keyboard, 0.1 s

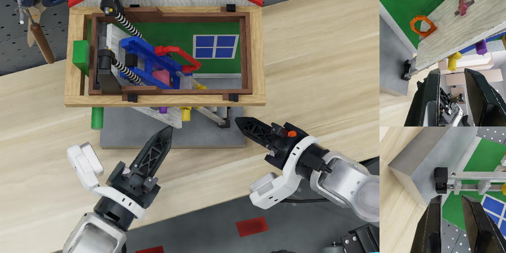R 82 727 202, -71 42 57, -50 -87 3, 20. L -33 649 164, 50 11 86, 24 -97 -1, 23. Camera 791, 0 96 26, 100 0 0

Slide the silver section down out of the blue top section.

R> d2 r1 s2 L> a2 r1 s2
